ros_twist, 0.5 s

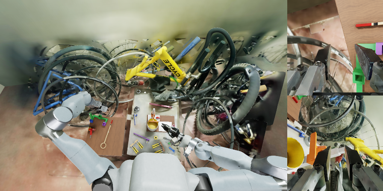R 326 -81 245, 57 80 -17, 37 -7 93, 22. L 458 386 91, 1 -30 -95, -96 25 -9, 36. Camera 79 34 1187, 46 3 -89, 5 -100 -1

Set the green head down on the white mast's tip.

right_twist: {linear: {x: 0.000, y: 0.000, z: 0.000}, angular: {x: 0.00, y: 0.00, z: 0.00}}
right_gripper: {position: 0.024}
left_twist: {linear: {x: -0.001, y: 0.106, z: -0.022}, angular: {x: 0.22, y: 0.37, z: 0.05}}
left_gripper: {position: 0.037}
